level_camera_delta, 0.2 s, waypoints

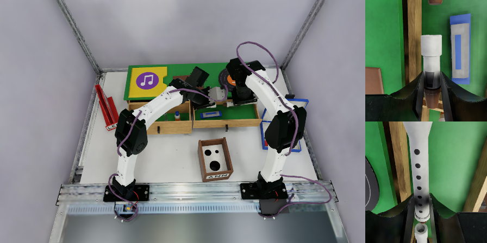R 236 788 547, 28 95 16, 4 15 -99, 21. L 86 797 545, 58 78 23, 5 25 -97, 24. Camera 956, -2 87 50, 100 2 0

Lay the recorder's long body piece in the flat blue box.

R510491497502502499495 L492489494501500501495
